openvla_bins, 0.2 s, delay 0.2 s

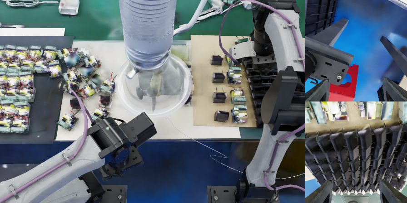R 344 -116 884, 29 42 86, 5 -90 42, 54. L -87 178 784, -1 43 90, 91 -37 19, 59. Camera 909, 0 -41 -91

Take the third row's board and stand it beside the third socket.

129 128 128 127 129 128 151 128 128 128 128 128 128 169
